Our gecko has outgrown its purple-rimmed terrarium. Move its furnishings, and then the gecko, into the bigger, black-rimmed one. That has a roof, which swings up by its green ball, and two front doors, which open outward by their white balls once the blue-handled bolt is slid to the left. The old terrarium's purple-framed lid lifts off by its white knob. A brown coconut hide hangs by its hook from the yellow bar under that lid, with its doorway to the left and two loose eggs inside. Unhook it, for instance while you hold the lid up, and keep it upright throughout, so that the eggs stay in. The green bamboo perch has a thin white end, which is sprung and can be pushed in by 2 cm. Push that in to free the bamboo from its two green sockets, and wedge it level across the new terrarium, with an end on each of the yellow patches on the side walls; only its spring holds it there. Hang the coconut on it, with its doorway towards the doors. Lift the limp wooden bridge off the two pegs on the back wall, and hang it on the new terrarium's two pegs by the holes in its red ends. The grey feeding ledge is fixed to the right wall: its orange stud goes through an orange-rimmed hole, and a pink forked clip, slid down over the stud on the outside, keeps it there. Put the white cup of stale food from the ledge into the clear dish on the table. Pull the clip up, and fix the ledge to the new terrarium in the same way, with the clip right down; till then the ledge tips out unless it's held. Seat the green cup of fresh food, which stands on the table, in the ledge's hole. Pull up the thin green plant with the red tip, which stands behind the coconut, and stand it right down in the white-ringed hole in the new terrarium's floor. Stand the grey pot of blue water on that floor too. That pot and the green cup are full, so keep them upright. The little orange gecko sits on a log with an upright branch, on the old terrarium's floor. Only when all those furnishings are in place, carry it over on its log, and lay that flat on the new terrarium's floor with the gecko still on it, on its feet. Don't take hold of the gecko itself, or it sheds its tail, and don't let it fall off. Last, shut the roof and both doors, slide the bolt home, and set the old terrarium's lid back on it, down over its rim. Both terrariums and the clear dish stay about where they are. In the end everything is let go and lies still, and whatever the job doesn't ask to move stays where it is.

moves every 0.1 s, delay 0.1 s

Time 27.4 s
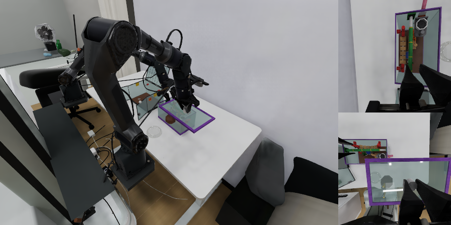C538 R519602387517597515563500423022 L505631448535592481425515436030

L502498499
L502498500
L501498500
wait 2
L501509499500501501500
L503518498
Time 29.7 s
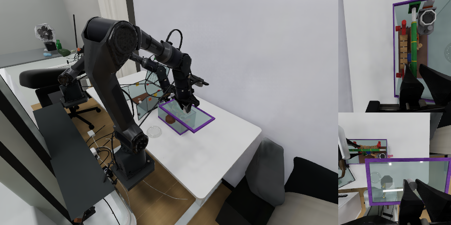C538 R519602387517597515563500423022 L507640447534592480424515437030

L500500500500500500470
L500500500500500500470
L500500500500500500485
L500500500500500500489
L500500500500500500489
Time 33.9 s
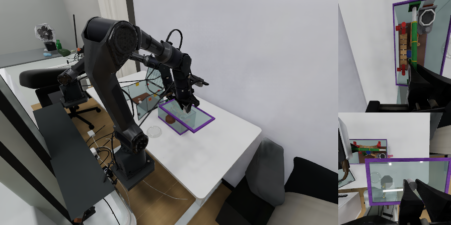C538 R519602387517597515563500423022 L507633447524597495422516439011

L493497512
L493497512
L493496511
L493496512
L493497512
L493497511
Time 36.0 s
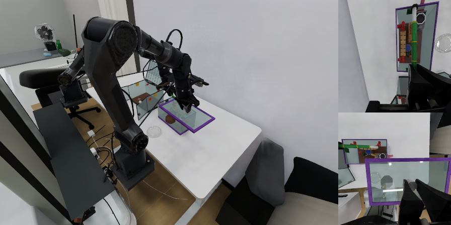C538 R519602387517597515563500423022 L500619454525596491423514438011

L453496543497498503490
L452502544497498503490
L452502544498498502490
L453501544498498502490
L453500544498498501490
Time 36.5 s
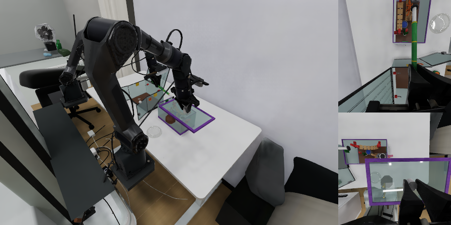C538 R519602387517597515563500423022 L479618474519597488426507433011

L452501544498499502490
L452501543497499502490
L452501543497499502490
L451501542497499503490
L456502536498500502490
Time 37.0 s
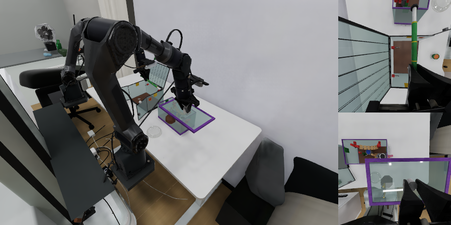C538 R519602387517597515563500423022 L462617491518597487429504430011

L461504530
L472512520499501501490
L481519512
L493527502500501502490
L502534496
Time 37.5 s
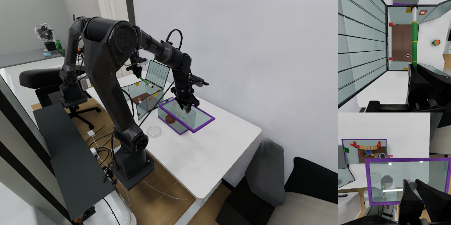C538 R519602387517597515563500423022 L449621503516598486430502429011

L507531490
L510524486
L509516487
L506511490
L502509493
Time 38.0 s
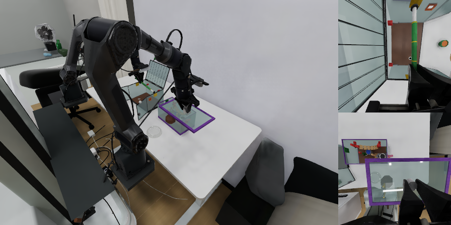C538 R519602387517597515563500423022 L452628500515598487429502430011

L500507494
L500507495
L500506495
L499506495
L499505496
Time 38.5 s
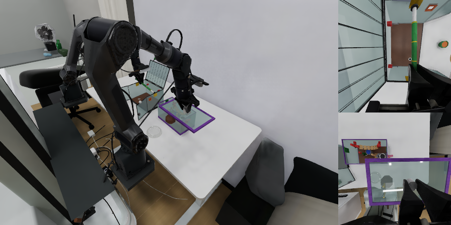C538 R519602387517597515563500423022 L452629500515598487429501430011

L500503497
L500502499
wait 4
L503501496
L507502492
L509503489500501499490
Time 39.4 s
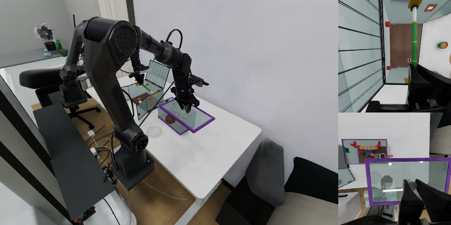C538 R519602387517597515563500423022 L453630498515598486429501430011

L510503489
L509503490
L509502490
L508502491
L506501492
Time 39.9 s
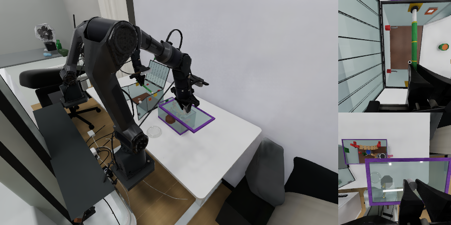C538 R519602387517597515563500423022 L454631497515598487429502430011

L506501492
L506501492
L506501492
L505501493
L503500495
L502500497
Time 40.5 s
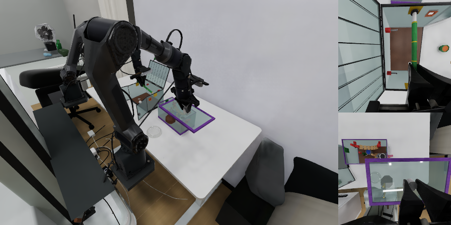C538 R519602387517597515563500423022 L455631496515598487428502430011

L501500498
L501500499
L501499499
hold
L501503499497500497490
L501507500494500495490
L500509501493501493490
L499510502493501493490
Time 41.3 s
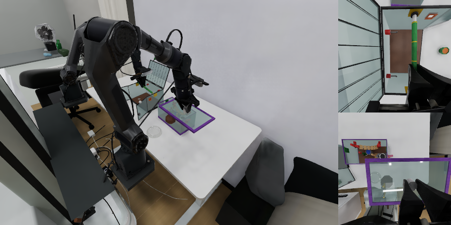C538 R519602387517597515563500423022 L455634495519596482429501430011

L498509502493500493490
L498508502494500493490
L498506502495500495490
L498503502497500497490
L498501501
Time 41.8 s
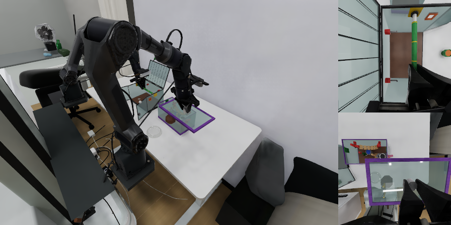C538 R519602387517597515563500423022 L456637495527593475428502430011

L498500501
L496499503
L494499505
L493499507
L492499507
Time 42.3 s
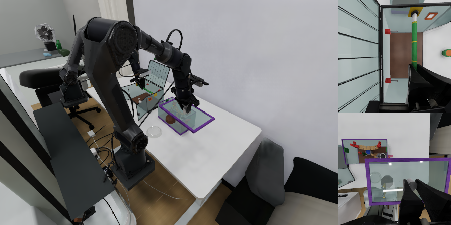C538 R519602387517597515563500423022 L455637496527593475428502431011

L493499506
L494499505
L496499504
L496499503
L496499503
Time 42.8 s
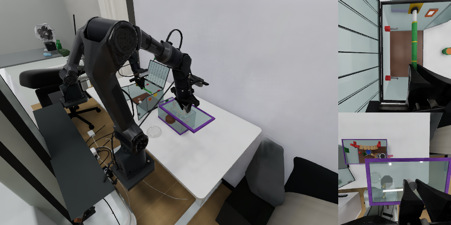C538 R519602387517597515563500423022 L454637497527593474428502431011

L496499503
L497499502
L499499501
L499499501
L499499501
L499499501
L499499501
L499499501
L499499501
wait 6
R496500511500495502490 L499499501500500500519
R493500522501489503490 L499499501500500500519
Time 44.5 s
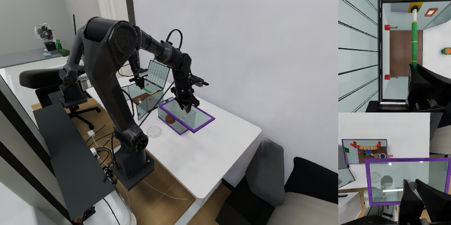C538 R519603387517597515564501423022 L454637497527592473429501430015

R490500531502485504490 L500500501501500500515
R489499535503484504490 L500500504
R488498535502484504490 L501500505
R488498535502483504490 L500501505
R487498535502483504490 L500478500503499500500
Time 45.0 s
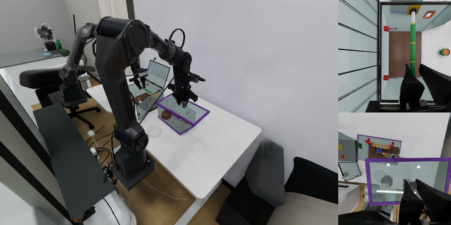C538 R516604400508598520578506438022 L454637497527592473429500429029

R487498535502483504490 L500455496503498500500
R487498535502483504490 L503451473506486502514
R487498534502483504490 L506460450508476504514
R486498534503483505490 L509473435509469505519
R486498534503483505490 L511477435509466503512
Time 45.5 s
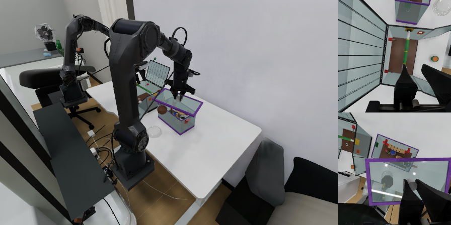C538 R511604414498597524589513457022 L456620485529595488445506416048

R485498534503483505490 L513481437505470496514
R485497534502483504490 L515485437501475490509
R486497532502484504490 L518491435496483481509
R487497529502485504490 L520495433494488475505
R489497520501489503490 L522496432491492471506
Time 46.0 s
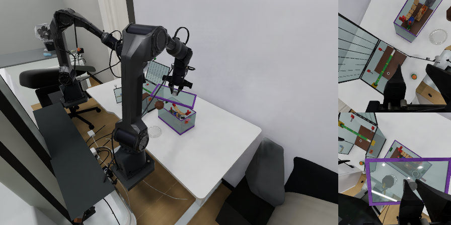C538 R508605428488596526596519477022 L461614458543590501477512404066

R491496514501492502490 L523495431488494468500
R494496507501495502490 L522494436487497469507
R495496504501497501490 L521493440484498471505
R496496502 L516496456488500479500
R497496502 L510498470492501486500
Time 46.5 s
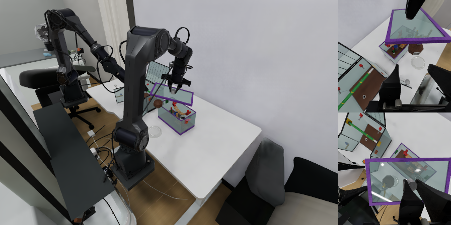C538 R506605431485595525596520483022 L469612435573568492486504401074

R497496502 L504500484496501493500
R497496502 L501502492498501497500
R497496501 L499504496
R498497501 L498505497
R499498501 L498505497
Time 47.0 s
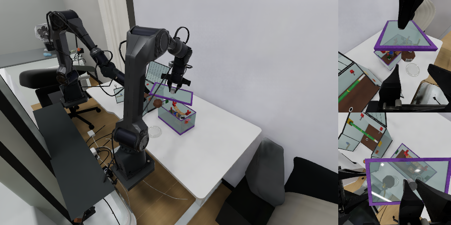C538 R505605432484595525597521484022 L471611430579560489486500401074

R500498501 L498504497
L499503497
L499502497
hold
hold
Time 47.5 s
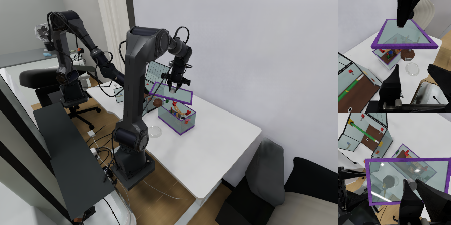C538 R505604432484595526597521484022 L470612429579561488485500401074

hold
hold
L512509499500500497500
L524518498500500494500
L533519497499501492500
L537513497499501491500
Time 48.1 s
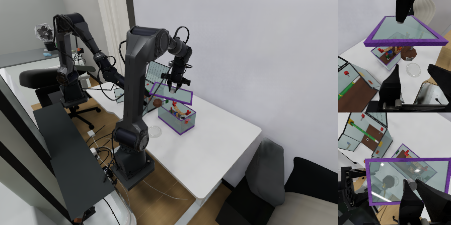C538 R505604432484595526597521484022 L475619428580559488484501401074

L534505498499500493500
L530500500499499496500
L522497501
L515497502
L508499503
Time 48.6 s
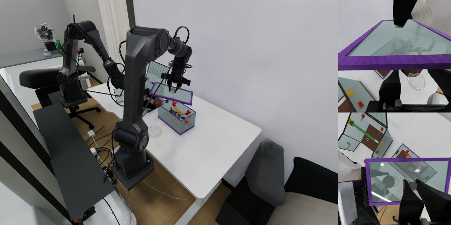C538 R505604432484595526597521484022 L485621426583554486483501401074

L505500503
L504499503
L504498503
L504498504
L504498504
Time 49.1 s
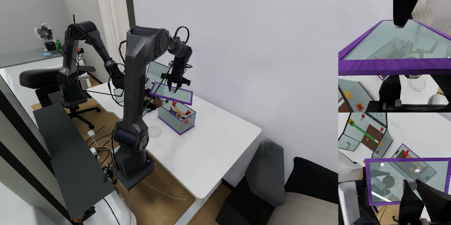C538 R505604432484595526597521484022 L485621426583554486483501401074

L503498503
L501499502
hold
hold
hold
L500499500500500500466
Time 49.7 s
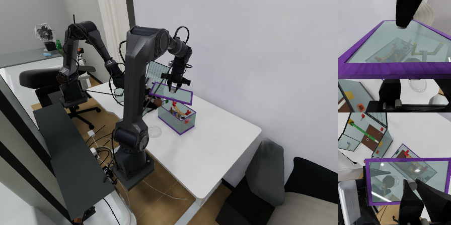C538 R505604432484595526597521484022 L486621427583554487484500401074

L500499500500500500466
L500499500500500500479
L500499500500500499492
L500499500500500499492
L500499500500500500492
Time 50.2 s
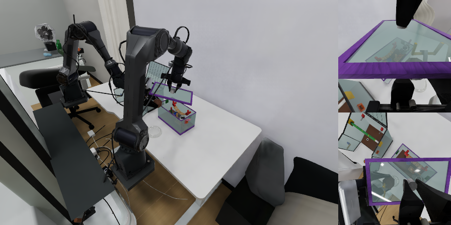C538 R505604432484595526597521484022 L486621427583554487484500401048

L499497500
L498494500
L498493501
L497492501
L497495501
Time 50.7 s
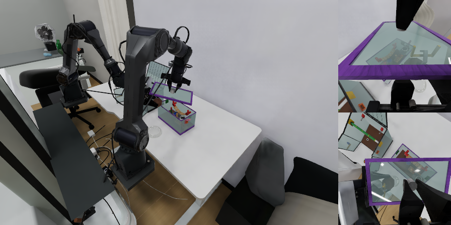C538 R505604432484595526597521484022 L486619427583554487484500401048

L496497500
L496500500
L497500501
L492500502
L487501502
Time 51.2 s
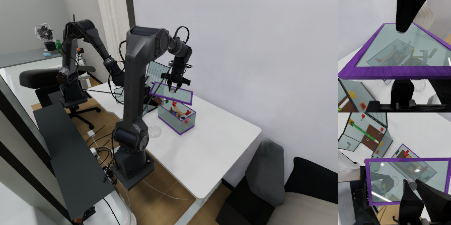C538 R505604432484595526597521484022 L485618427583554487484500401048

L486501502
L487499502
L492497501
L495497501
L498497500
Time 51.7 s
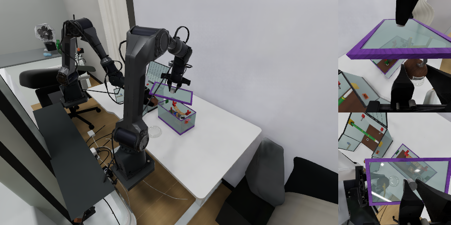C538 R505604432484595526597521484022 L480619428582555487484500401048

L499497500
L499497500
L500497500
L500497500
hold
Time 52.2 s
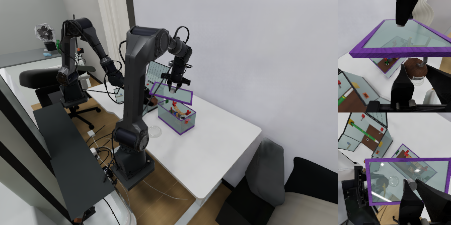C538 R505604432484595526597521484022 L480619428583555487484500401048

hold
hold
hold
hold
R518503486499507499490 L483503504
R536506473498514498490 L466505508500498500490
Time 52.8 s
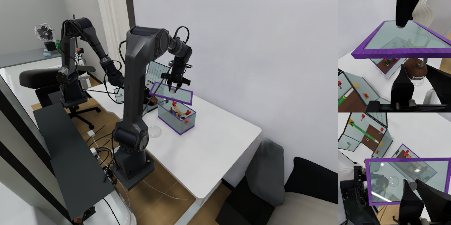C538 R506604431484595526596521484022 L479618428583554487484500401048

R550509462498519498490 L458504522500488501490
R557512458497521497490 L460500533500479502490
R559512458498522495490 L465496543500471502490
R558511458498522495490 L468494546500468502490
R557511458498521495490 L468497550500467502490
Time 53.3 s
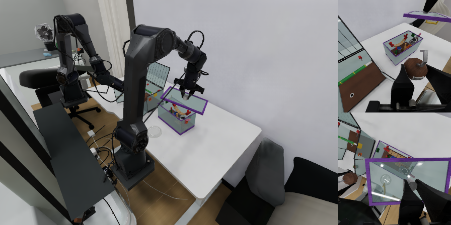C538 R526607415493596526589518457022 L463618441582556510513499401048

R557511458498521495490 L467500552500467503490
R557511458497521495490 L468507555501471503490
R556513457497521496490 L470514556501475502490
R555521458497521496490 L474519557501479501490
R556526461497520496490 L475524558500481501490
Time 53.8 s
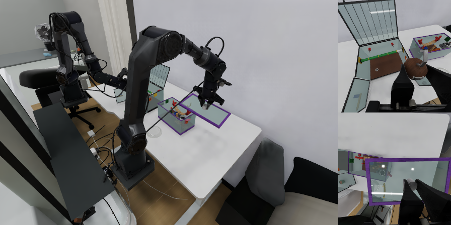C538 R547610399505597524573513433022 L451620464571557542551500414048

R545541474498515496490 L483530551500484501490
R533554485498510497490 L490534545500487501490
R520564495499505497490 L502539535500491501490
R512569500499502498490 L512540528500494500490
R507571501 L517537522500497499490
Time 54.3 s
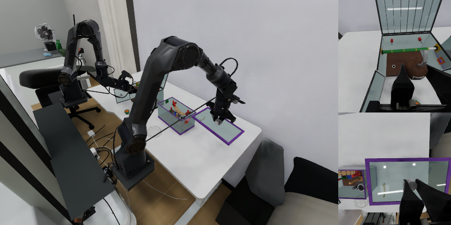C538 R560630393511597521563509423022 L447633483560558555567501426048

R505571503 L517535519500497499490
R503562503 L513526513
R502553502 L509519509
R502537502 L505511504
R504526502 L503506501
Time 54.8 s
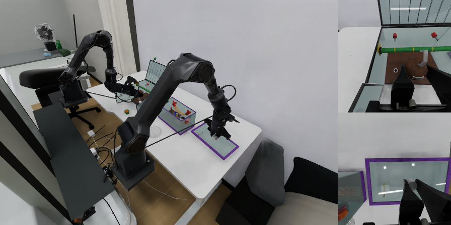C538 R560654393510597520562509422022 L451643488559558557569501428048

R504515502 L502504500
R503510502 L502504500
R502507501500500499526 L502504500
R502506501500500499526 L502504500
R501505500499500499521 L501503500
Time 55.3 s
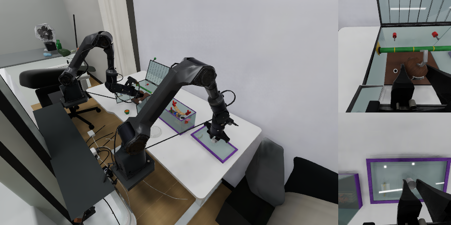C538 R561656394511597521562509422043 L451644488559558557569501428048

R500506499
R499507499
R499507499
R499506498
R499504498
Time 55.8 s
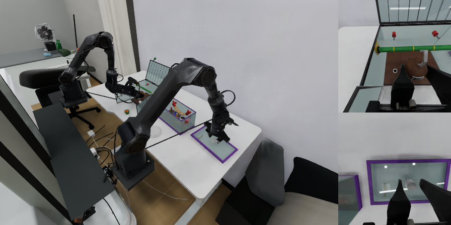C538 R562657394512597520562509422047 L451644488559558557569501428048

R499502499
hold
hold
hold
hold
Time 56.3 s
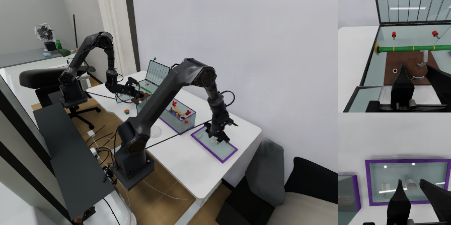C538 R562657394512597520563508422047 L451644488559558557569501428048

R498479500500498500500 L508504505
R496457500499495500500 L515509510
R485448504496482499500 L517509512
R475449508492471498500 L514507512
R467459509489462498500 L508505508
R464465509488459498500 L505504505
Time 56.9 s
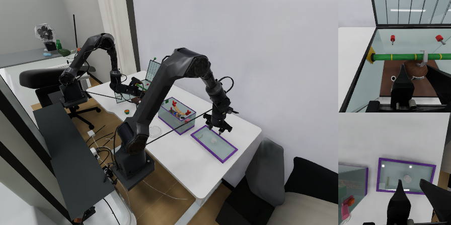C538 R558640397512598518580501440047 L458646493560556557570499428048

R465467508488459498500 L501507501
R466467507488459498500 L499511499
R464470509489458498500 L499510498
R462473511489458499500 L499507499
R458480517490458500500 L500502500501501500520
